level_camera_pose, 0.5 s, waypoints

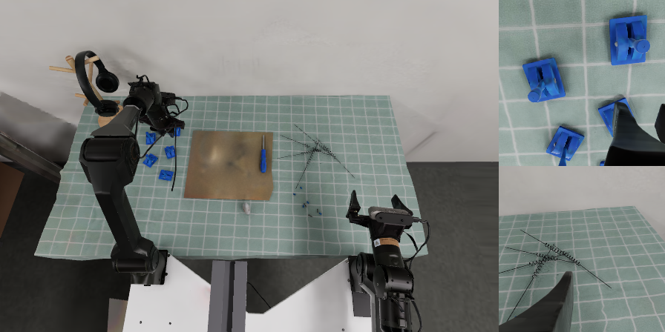R 330 711 203, 11 35 93, 99 0 -11, 100. L -280 839 470, -1 100 0, 99 0 -16, 26. Camera 910, 0 92 38, 100 0 0
R583678301511535593599500489100 L430710367499600500599500484026

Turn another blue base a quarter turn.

L431710377500600500599500484026
